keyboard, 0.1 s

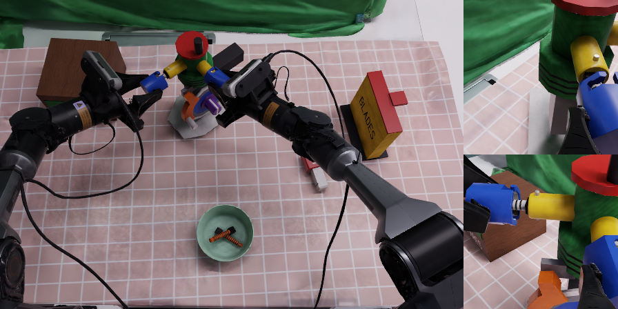R -14 701 430, -70 33 64, 67 0 74, 35. L -151 700 418, 73 34 59, 63 -2 -78, 35. Camera 912, 1 93 37, 100 -1 0

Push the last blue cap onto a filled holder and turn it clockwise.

R> x35 L> x35
